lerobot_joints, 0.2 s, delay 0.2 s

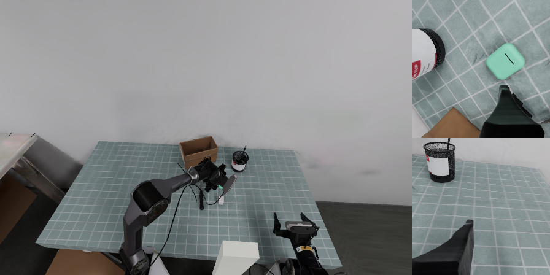R joints -2 0 0 8 23 -12, 178 -289 143, 95 0 -32, 4 -99 10, 100. L joints -42 107 -80 6 43 79, 342 -2 98, 31 -23 -92, -76 52 -39, 44. Camera -129 48 896, 69 3 -72, 6 -100 3
{"right_j1.pos": -2.1, "right_j2.pos": -0.2, "right_j3.pos": 0.4, "right_j4.pos": 7.8, "right_j5.pos": 22.7, "right_j6.pos": -11.9, "right_grip.pos": 100, "left_j1.pos": -42.3, "left_j2.pos": 107.2, "left_j3.pos": -80.3, "left_j4.pos": 5.6, "left_j5.pos": 42.9, "left_j6.pos": 78.9, "left_grip.pos": 44}

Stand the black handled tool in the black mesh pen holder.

{"right_j1.pos": -2.1, "right_j2.pos": -0.2, "right_j3.pos": 0.4, "right_j4.pos": 7.8, "right_j5.pos": 22.7, "right_j6.pos": -11.9, "right_grip.pos": 100, "left_j1.pos": -48.5, "left_j2.pos": 99.9, "left_j3.pos": -64.9, "left_j4.pos": 13.2, "left_j5.pos": 51.1, "left_j6.pos": 112.3, "left_grip.pos": 66}
